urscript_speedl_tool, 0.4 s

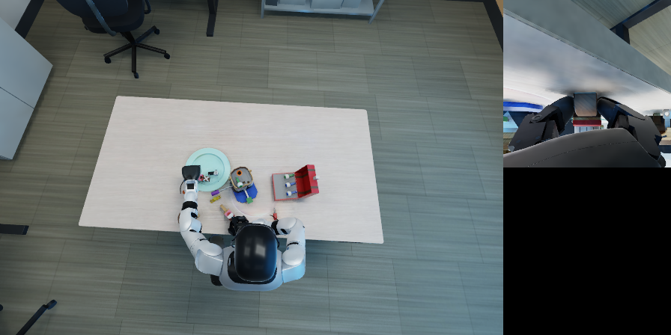R -72 1119 105, -52 58 63, -77 0 -64, 23, tips -9 67 130, -9 96 128, -47 41 57. L -263 1098 319, -6 100 4, 12 -4 99, 33, tips 4 63 123, 4 105 130, 45 46 56. Camera 1132, 1 95 32, 100 -1 0

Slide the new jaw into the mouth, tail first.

speedl(in_tool([-0.052, -0.013, -0.043, 0.04, 0.00, 0.03]), a=5) # right
rq_move(255) # right
set_thumb([0.000, 0.000, 0.000]) # right
set_index([0.000, 0.000, 0.000]) # right
set_middle([0.000, 0.000, 0.000]) # right
speedl(in_tool([0.002, -0.020, -0.083, 0.00, 0.00, -0.03]), a=5) # left
rq_move(106) # left
set_thumb([0.004, -0.017, 0.002]) # left
set_index([0.004, 0.014, 0.002]) # left
set_middle([0.000, 0.000, 0.000]) # left
